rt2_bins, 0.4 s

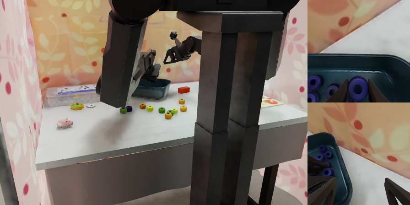R 551 -154 155, 72 35 -60, 44 -90 0, 67. L 549 -63 72, 53 -46 -71, -64 -77 2, 26. Camera -578 382 391, 87 -35 -34, -37 -93 1

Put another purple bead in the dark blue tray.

0 128 128 128 128 128 128 83 128 128 127 128 129 128 223
